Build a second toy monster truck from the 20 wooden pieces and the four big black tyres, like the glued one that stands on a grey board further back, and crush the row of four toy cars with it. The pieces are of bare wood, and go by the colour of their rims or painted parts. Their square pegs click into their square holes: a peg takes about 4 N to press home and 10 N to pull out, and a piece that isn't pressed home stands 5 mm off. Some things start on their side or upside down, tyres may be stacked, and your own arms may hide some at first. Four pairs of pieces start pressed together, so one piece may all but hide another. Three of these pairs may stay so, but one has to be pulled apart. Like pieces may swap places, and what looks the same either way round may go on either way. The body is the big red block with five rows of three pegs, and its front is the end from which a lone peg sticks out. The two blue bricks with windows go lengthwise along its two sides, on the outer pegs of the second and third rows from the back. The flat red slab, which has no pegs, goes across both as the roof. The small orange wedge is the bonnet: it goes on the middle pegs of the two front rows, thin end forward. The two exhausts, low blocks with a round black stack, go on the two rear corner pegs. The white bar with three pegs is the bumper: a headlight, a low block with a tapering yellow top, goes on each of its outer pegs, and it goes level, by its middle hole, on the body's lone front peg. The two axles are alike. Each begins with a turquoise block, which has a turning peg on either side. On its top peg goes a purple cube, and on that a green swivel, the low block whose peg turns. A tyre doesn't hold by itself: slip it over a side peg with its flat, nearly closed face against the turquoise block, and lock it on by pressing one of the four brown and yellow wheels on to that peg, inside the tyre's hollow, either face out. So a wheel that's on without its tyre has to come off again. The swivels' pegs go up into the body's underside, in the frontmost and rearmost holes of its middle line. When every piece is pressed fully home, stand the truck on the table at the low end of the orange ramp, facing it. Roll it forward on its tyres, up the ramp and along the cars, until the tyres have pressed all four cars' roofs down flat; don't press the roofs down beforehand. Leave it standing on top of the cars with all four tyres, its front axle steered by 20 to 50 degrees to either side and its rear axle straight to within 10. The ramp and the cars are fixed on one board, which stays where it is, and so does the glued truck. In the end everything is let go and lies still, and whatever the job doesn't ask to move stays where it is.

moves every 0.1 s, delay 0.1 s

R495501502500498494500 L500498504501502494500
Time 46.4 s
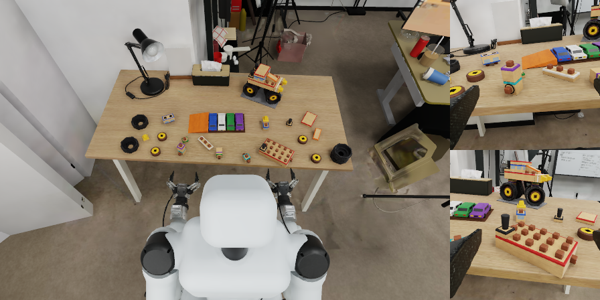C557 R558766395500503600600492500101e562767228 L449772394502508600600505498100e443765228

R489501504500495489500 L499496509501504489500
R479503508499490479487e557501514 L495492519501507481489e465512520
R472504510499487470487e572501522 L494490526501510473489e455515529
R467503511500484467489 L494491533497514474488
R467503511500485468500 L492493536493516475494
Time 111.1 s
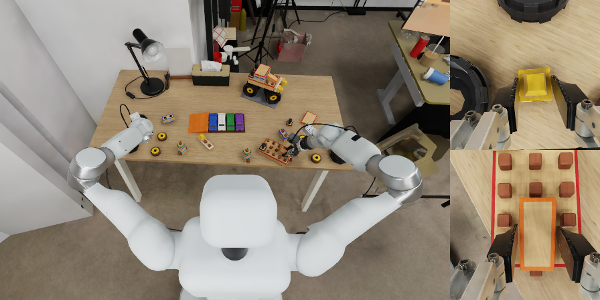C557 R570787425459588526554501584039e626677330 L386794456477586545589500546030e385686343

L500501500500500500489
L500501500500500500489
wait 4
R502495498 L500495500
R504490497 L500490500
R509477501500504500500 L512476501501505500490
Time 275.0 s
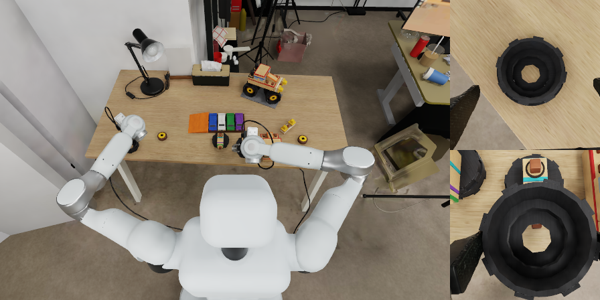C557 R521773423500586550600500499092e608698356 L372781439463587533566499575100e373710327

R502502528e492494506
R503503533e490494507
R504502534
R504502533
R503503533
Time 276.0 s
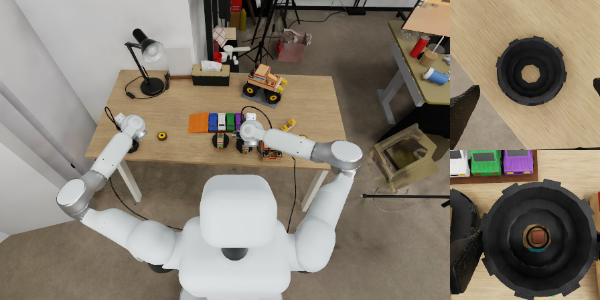C557 R521778445500586550600500499092e600699361 L372781439463587533566499575100e373710327

R502508501
R501504501
R501502501
hold
hold
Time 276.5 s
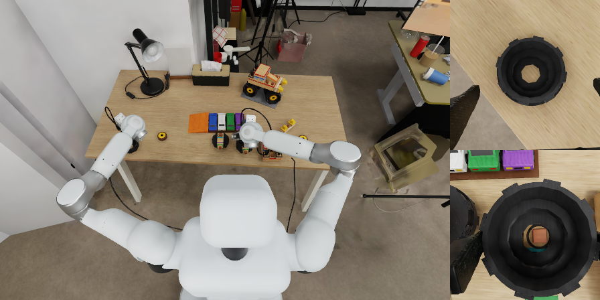C557 R521780445500586550600500499092e600700361 L372781439463587533566499575100e373711327

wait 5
L499505500500501500500
L499508501
L496517501500502501500
L494523502
L493525502499501500500
L492521505
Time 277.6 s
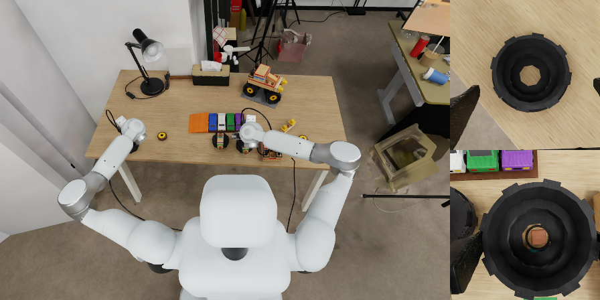C557 R521780445501586550600500499092e600700361 L371787441464586535568499573100e373712327

L491521506
L491522506
L492519504
L493514503
L496508502500500500477
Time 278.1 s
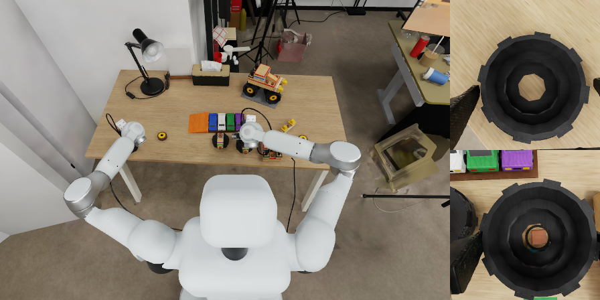C557 R521780445501586550600500499092e600700361 L367796444464587534568499573100e375715330

L498504500500500500477
L499502500500500500483
L500502499500501500487
L500502499500500500487
L500502499500500500487
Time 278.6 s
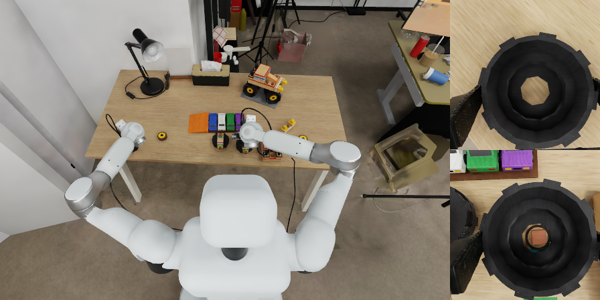C557 R521780445501586550600500499092e600700361 L367797445464587535568499573092e376715330

hold
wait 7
R500500500499500500514 L500495499
R500500500499500500510 L500489499
R500499500500500500508 L517479498500503500490
L536470499501507500490
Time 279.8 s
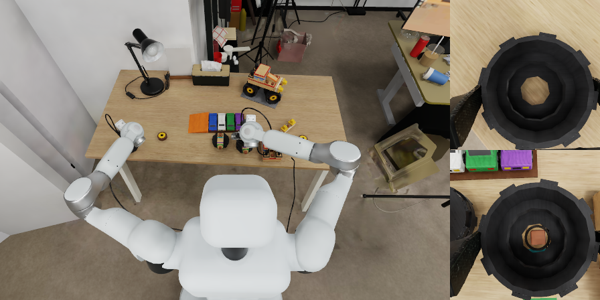C557 R521781445501587550600500498099e600700361 L366796443463587533568501573092e375714330

R500495497 L557474499501511499490
R500491495 L566482497501513499490
R505479491 L569486496501513499490
R510470488 L570486495501513499490
R530472494500501500494 L570486495501513499490e506507508
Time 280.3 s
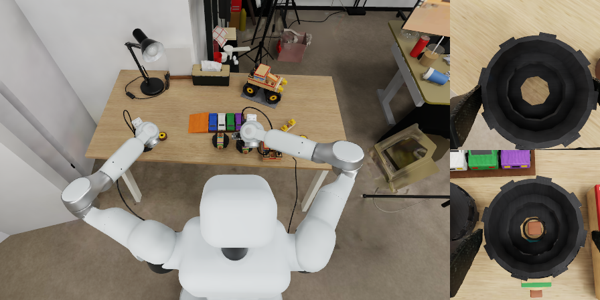C557 R523775442501587549600500498100e603698359 L394788440470587539580501560092e375713330

R547480500500502500494 L569487495501513499490e508508510
R559487504500504500493 L570488495501514499490
R558490503 L569487494501514499490
R555495503500502500493e530506471 L568486494501513499490
R553499503500503500494e526507472 L568486494501513500490
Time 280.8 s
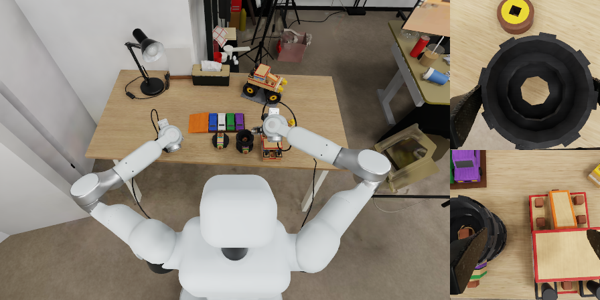C557 R548767442503587549600500495092e617695347 L427784436480587544592500540092e380715337

R552504502500503501494 L568487494501513499490
R559505504500503501500 L567488493501513499490
R558508503500503500493 L563488493501512500490
R553510502500503500494 L563489493501512500490e523490526
R550514501499503500494 L561489493501511499490e524485526
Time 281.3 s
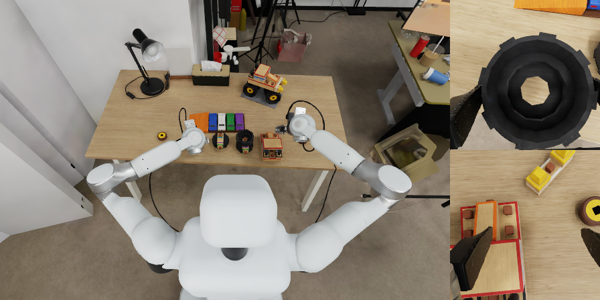C557 R575768444504586550600500491083e629698333 L460779433491587548598500519092e390716348

R554517502499503500500 L558488494501511500490
R553520502499503500495 L558489494501512500490
R553521501499503500500 L558490493500512500490
R532514500 L533493497500506500490e518487514
R513506499e501495498 L510495501e505488505
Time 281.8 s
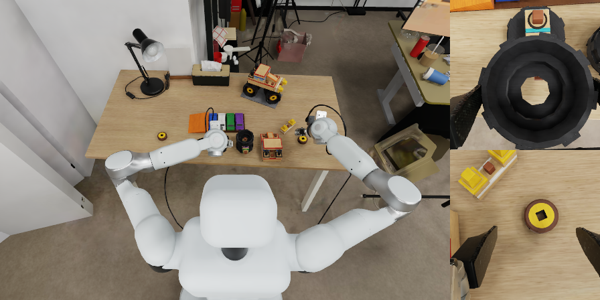C557 R599776446506586550599500488076e633700325 L489775428501587549600499500092e402713360

Re499494501 L497497503
L499498501
L500498501
L500498501
L500498501
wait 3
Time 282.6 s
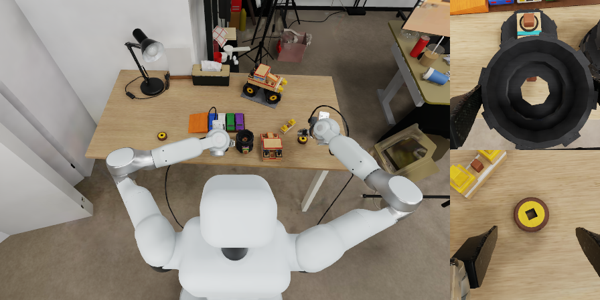C557 R601777445506587549599500487076e634699324 L490774429500587549600500500092e404710361

hold
L500500505
L500501510
L499501520e505485505
L500502528e509482507
L497501533
L497503532
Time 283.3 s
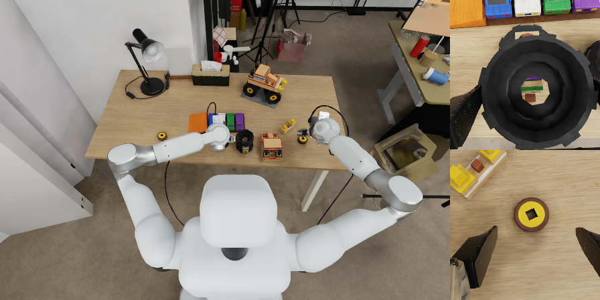C557 R601777445506587549599500487076e634699324 L490775437501587549600499499092e406706363

L497503532
L498503532
L498506522e510492506
L498509512e506492503
L498511504
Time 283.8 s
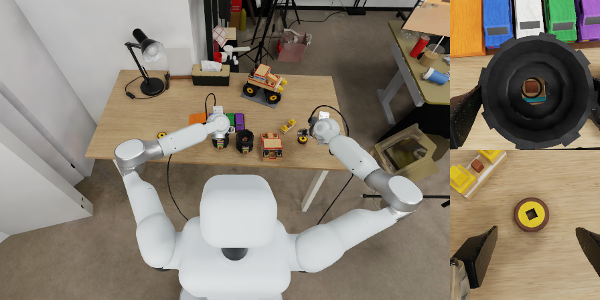C557 R601777446506587549599500487076e634699324 L490777451501587549600499500092e411705366

L499512501
L500511500
L500509499
L500505500
L500503500
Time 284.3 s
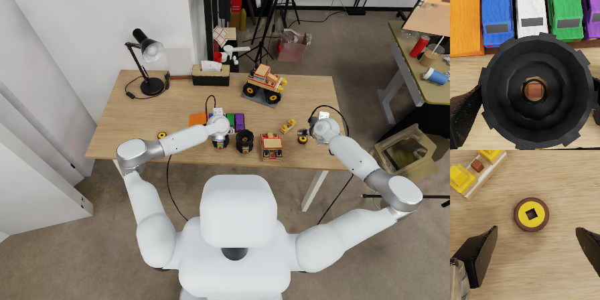C557 R601777446506587549599500487076e634699324 L490780451501587549600499500092e412705366

L500502500
L500502499
L500502499
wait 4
R500506502500502500500
R500512504500504500500
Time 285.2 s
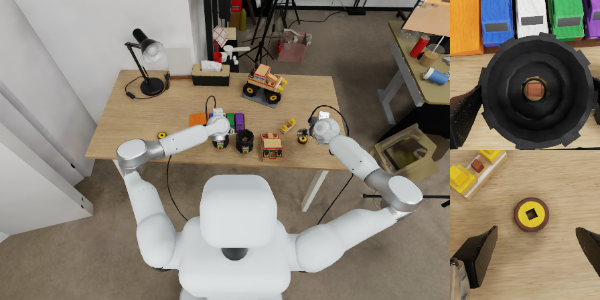C557 R601777446507587549599500486076e633699325 L490781451501587549600499500092e412705366

R499523507500505499500
R500531509500507499500
R501532509499505500500e490502518
R503528510e490500516
R506519509
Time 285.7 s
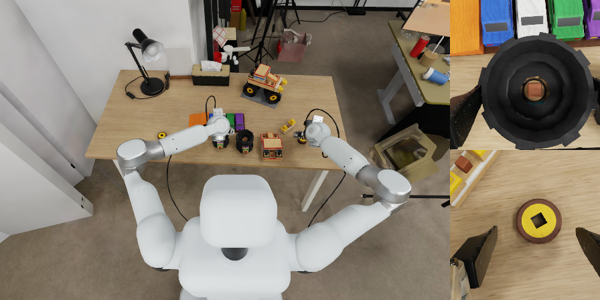C557 R600789450510587549598501478076e630701331 L490781451501587549600499500092e412705366

R505514507
R503509503499501499462
R502503501500501499462
R501501500500500500473
R501501499500500500488
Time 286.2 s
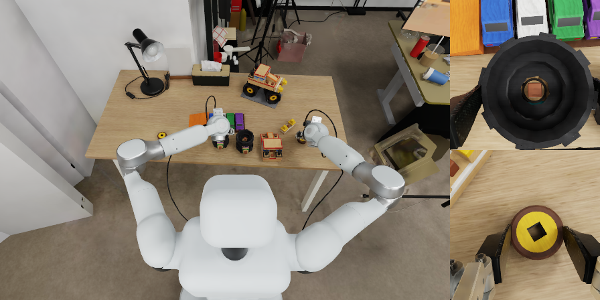C557 R601793453511587549597500477051e628702335 L490781451501587549600499500092e412705366

R501501498500500500488
R502501499500500500488
hold
hold
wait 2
R500495499 L500500500500500500514
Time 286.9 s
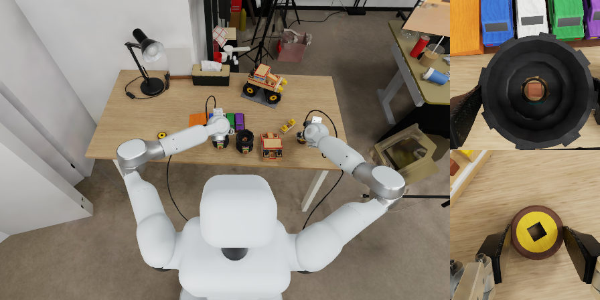C557 R601794453511586549597500477051e628701334 L490781451501587549600499500092e412705366

R500490499 L500500500500500500510
R493474499500496500490 L500500500500500500508
R485460499500493500490
R472451498501486500490 L500495498
R462451494501480501490 L500491495e498489499
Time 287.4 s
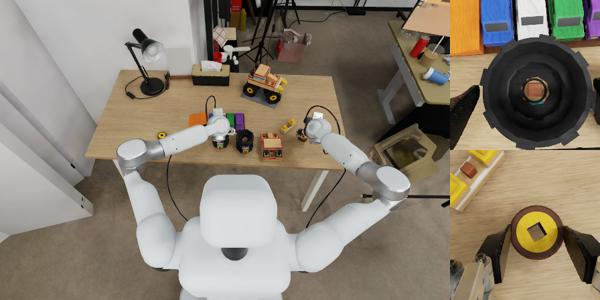C557 R598784451508587548599499485051e629697332 L490781451500587549600500500100e412704366

R456454492501478501490e497451494 L496478491e491483496
R456457491501477500490 L489468489
R454464488501474498490 L469471494501501500493
R453468487501472498490 L453476500501501499493
R449479485500471499490e480462505 L441484503501500499493
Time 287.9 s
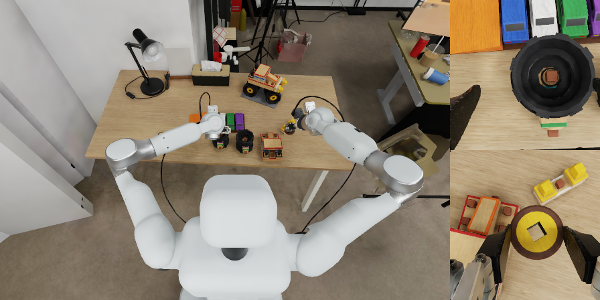C557 R574763447485587548596501528051e625675331 L481772447500587549600500499097e404699361

R447484486500470499490 L442487503
R449494487500472499490 L446492502500501500494
R452501489501474500490 L449495502500501500495
R457510490500477500490 L446499502501500499494
R463515492500480500490e474489522 L441503502
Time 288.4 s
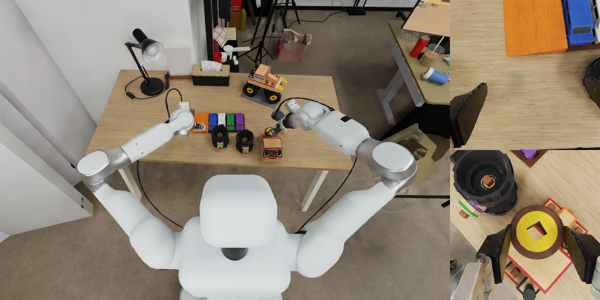C557 R548760439464587534569500572051e617665336 L452768449501587549600500498088e387697347

R466518493500482500490e473490522 L444507501500500500493
R470520492500483499490 L448510501500500500495e483495476
R483512496500490499490 L447513501500500500495e486487478
R495504499 L444515501
R500498502 L443516502499499501495
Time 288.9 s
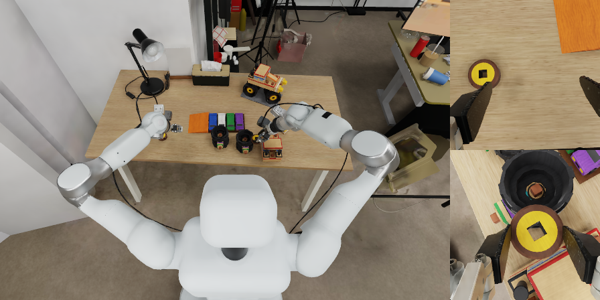C557 R533768435457587523548500588051e607664345 L426772450503586551600499496080e377696334

R499498501 L445519501e493490486
R499498501e494492500 L465510501
R499498500e494492500 L485503500
L501498501
L501498500
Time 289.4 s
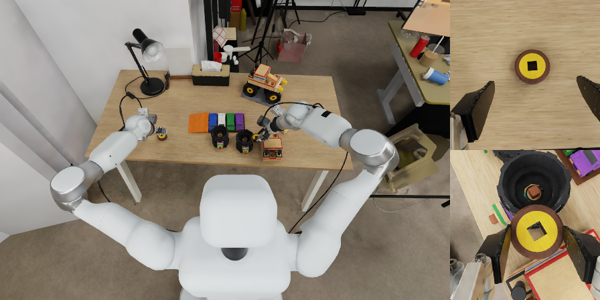C557 R533767436457587524548500588051e606662345 L409778450501587550600500497076e374693329

hold
hold
hold
hold
hold
hold
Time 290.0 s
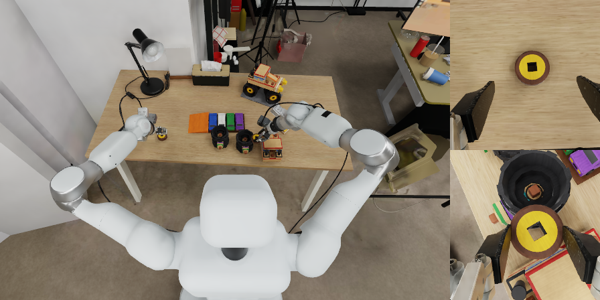C557 R533767436457587524548500588051e605662346 L409778450501587550600500497076e374693329

R496501503
R492501505
R484501510
R478501514
R475502515
R476502515
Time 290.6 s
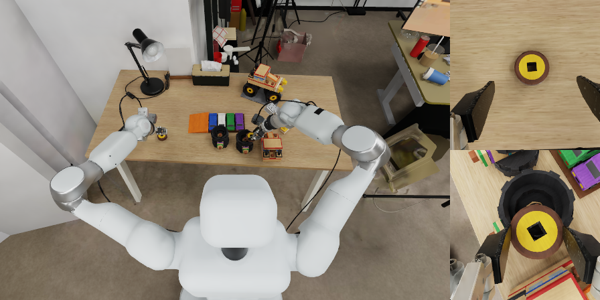C557 R526768439457587523547500588051e600663350 L409778450501587550600500497076e374693329

R485507510
R494511505e489502508
R500514502e493501505
R502514501
R502508501
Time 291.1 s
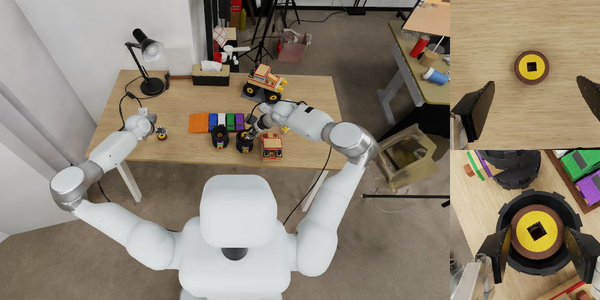C557 R520772442456587524547500588051e594664355 L409778450501587550600500497076e374693329

R501503501
hold
hold
R501502502
R501503503500501501490
R501504502
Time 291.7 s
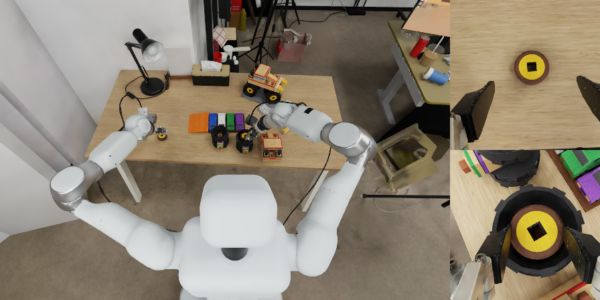C557 R520774443457587524548500588051e594665355 L409778450501587550600500497076e374693329

R501504501
R501504500
R501505500
R500505500e495499502
R500505500e495499502
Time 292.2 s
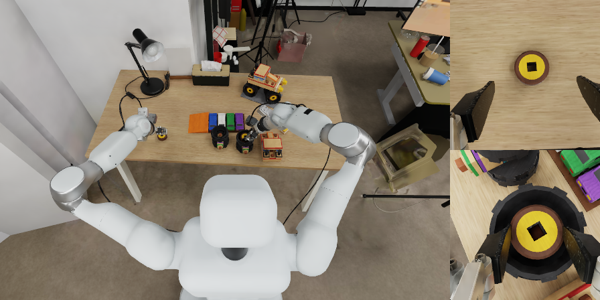C557 R520776443456587524548500588051e594666356 L409778450501587550600500497076e374693329

R501506500
R502507499
R502508498499500499490
R503509498
R503509497
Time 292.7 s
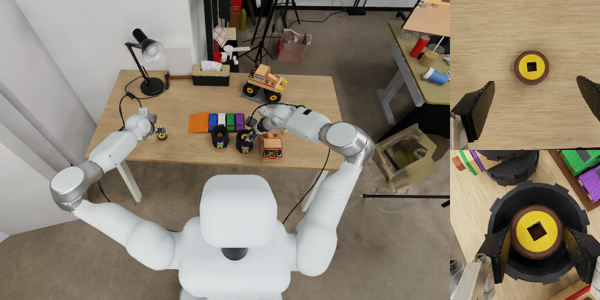C557 R520777443456586524548500588051e593666356 L409778450501587550600500497076e374693329

R503510497
R504512496498500499490
R500500500500500500490
hold
R501502499
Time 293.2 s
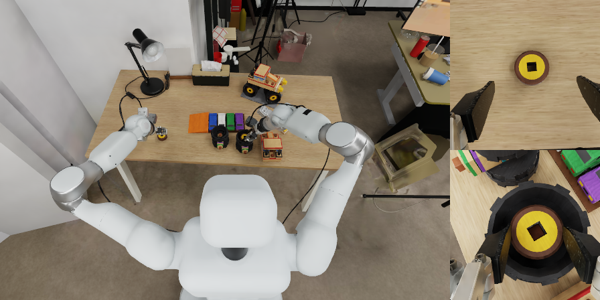C557 R520777443455586524548500588051e593666357 L409778450501587550600500497076e374693329

R501502499
R501502499
L500506503
L501511505
L499523509500499500500
L499531511500498501500e511499518
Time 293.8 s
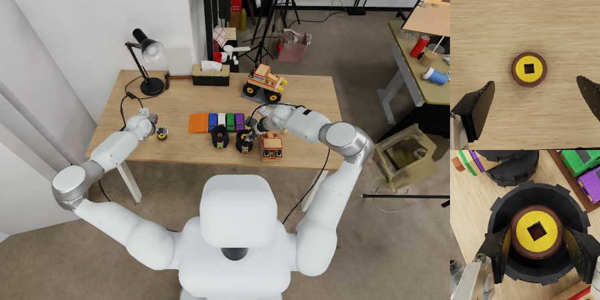C557 R520777443455586524548500588051e593666357 L410780452502586550600499497076e375693331

L497533511e512497520
L497528511
L495519511
L496516508
L496509505500499500462
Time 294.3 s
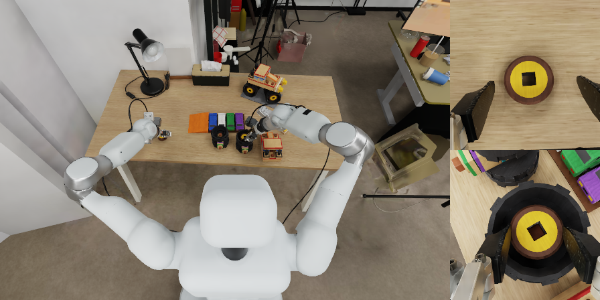C557 R520777443455586524548500588051e593666357 L410792457501587550600500498076e380694338

L497504502500499500462e503496503
L497502501500499500473e502495502
L498500501500500501488
L498500501501500501488
L498500501501500500488
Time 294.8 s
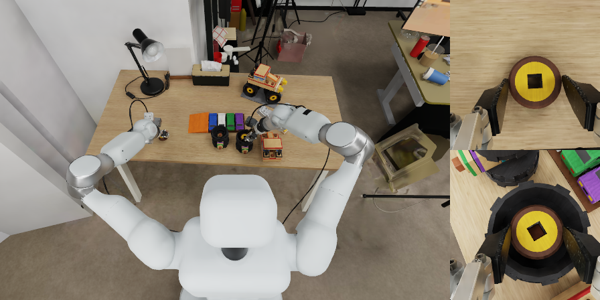C557 R520777443455586524548500588051e593666357 L410794458501587550600499499051e381693340

hold
hold
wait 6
R500501499 L500494500
R500500500 L500489500
R500500500500500500514 L509472498
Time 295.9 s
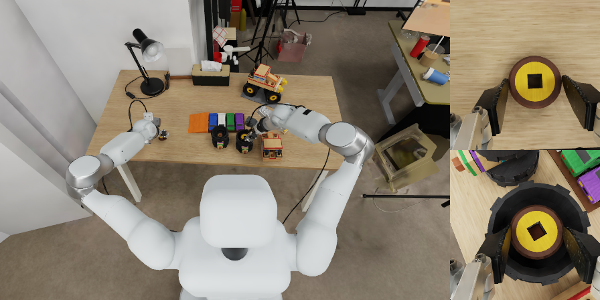C557 R520777443455586524548500588051e593666357 L409793458501586550600499499051e381693339

R501500500500500500511 L519459495e500478495
R501500500500500500508 L537450494e502475496
L544452490
R502497499 L552458487500503500490
R504494498 L555458488501503500490
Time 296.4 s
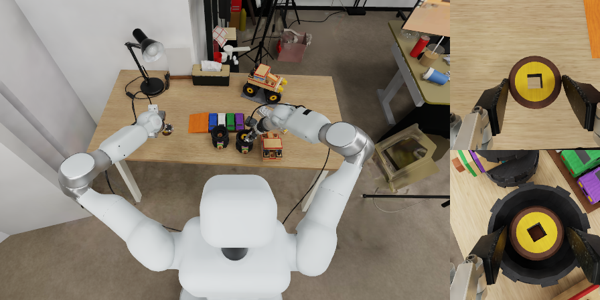C557 R520777443455586524548500588060e593666356 L421775453500587550600500500051e381684338

R507485496 L559463486501503500490
R511477495 L562469485501503499490
R512465495 L563476484501503499490
R512457495 L563480484
R510452496 L564488483
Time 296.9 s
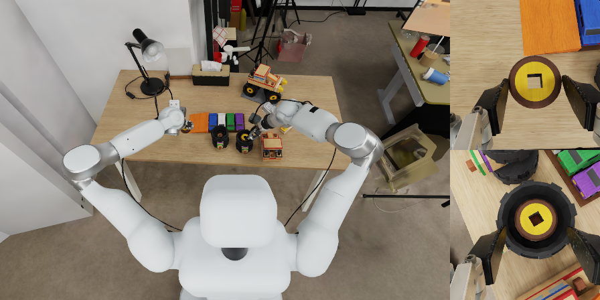C557 R524767441456586524548501588060e596661351 L449762446501587550600499498051e387677343

R510453497 L563494483501503500490
R506472499 L560505482501503500490
R503490501 L557513483e523515526
L554520482e523524527
Re492493500 L554523483499503498490
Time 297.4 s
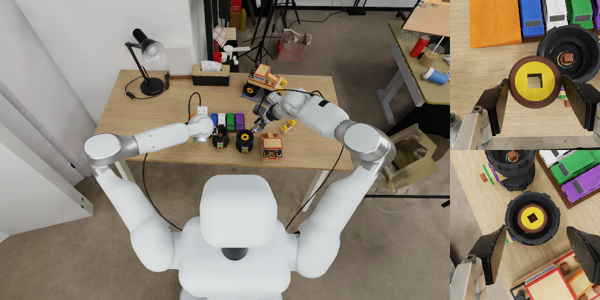C557 R527753439456586524548500588060e598654345 L478763438502586551600500497051e399676354

Re492493500 L534514489
L512503496
L502497501
L502497501
L502497501
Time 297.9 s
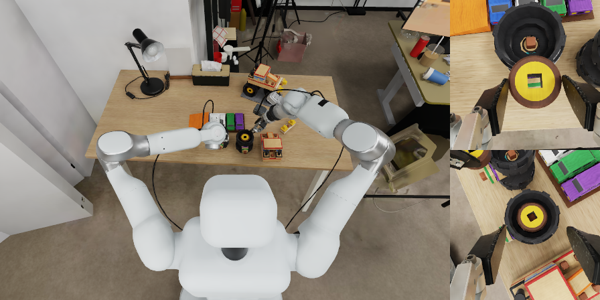C557 R528753439456586524548500588060e597652345 L488769434504586550600499494051e405681359

L501497501
L501498501
hold
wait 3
L500500504
L500500509
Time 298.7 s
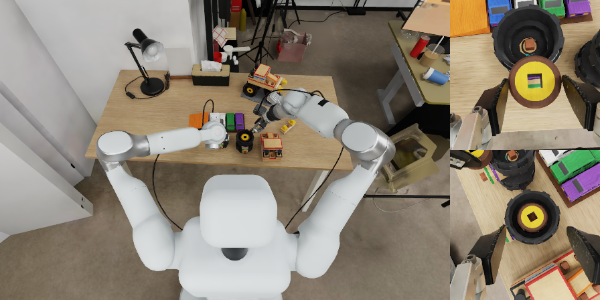C557 R527753439456586524548500588060e597652345 L489768435504586550600498494051e405681360

L502501518
L502503525e508517509
L502503529e508521510
L502505529
L502508519
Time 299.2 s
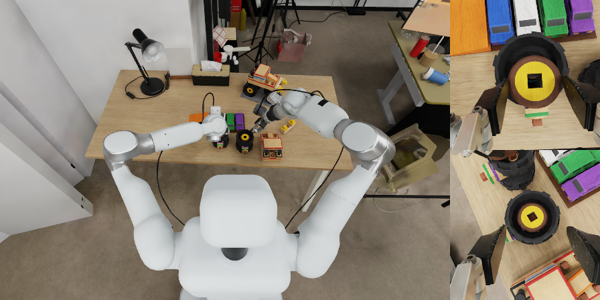C557 R527753439456586524548500588060e597652345 L489768445504586551600499494051e408686362

L500512509
L500516501
L499517499e500515502
L498512499e499512501
L500506498
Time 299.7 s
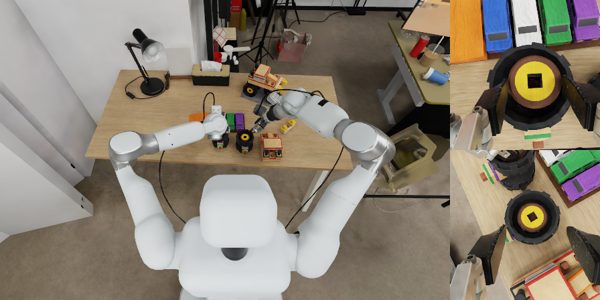C557 R527753439456586524548500588060e597652345 L490774449504586551600499494051e410690364

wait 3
L499502499
L499504499500500501490
L499505499
L500505499
L500506499
